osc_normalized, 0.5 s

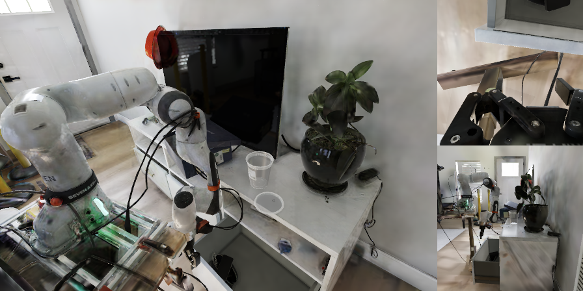R 149 -196 290, -12 6 -99, -21 -98 -4, 79. Camera -203 -629 1168, 73 45 -52, 48 -88 -9

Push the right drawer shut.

[0.004, -0.001, -0.101, 0.000, -0.001, -0.002, -0.78]
